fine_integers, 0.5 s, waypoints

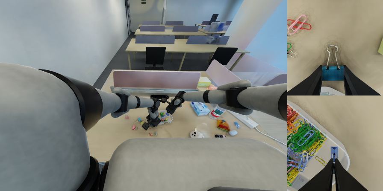R 495 -160 47, 13 15 -98, 76 -65 0, 3. L 391 -13 14, -5 6 -100, 71 70 1, 31. Base. Camera 63 60 689, 71 0 -71, 0 -100 0
49548,-15981,4744,-27645,-12726,-2849,332,39079,-1344,1389,-11790,-28360,-598,3084,0,0,0

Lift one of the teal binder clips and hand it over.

49047,-15569,4239,-27624,-12720,-2875,1632,39050,-1378,1403,-11758,-28323,-611,2468,-1,1,-7
